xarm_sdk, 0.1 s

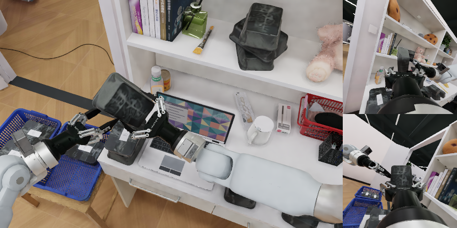R 502 190 374, 37 93 9, 81 -36 45, 100. L 463 238 365, 84 -54 -3, -51 -81 30, 81. Camera 87 -55 1003, 55 16 -82, 27 -96 0
right.set_servo_cartesian([501.9, 189.9, 373.9, 79.0, -62.5, 168.2])
right.set_gripper_position(831)
left.set_servo_cartesian([463.0, 237.7, 364.8, 95.0, -72.5, 52.4])
left.set_gripper_position(675)

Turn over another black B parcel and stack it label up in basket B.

right.set_servo_cartesian([501.8, 189.9, 373.8, 79.0, -62.5, 168.2])
right.set_gripper_position(487)
left.set_servo_cartesian([472.7, 220.9, 368.9, 95.9, -72.3, 50.8])
left.set_gripper_position(682)
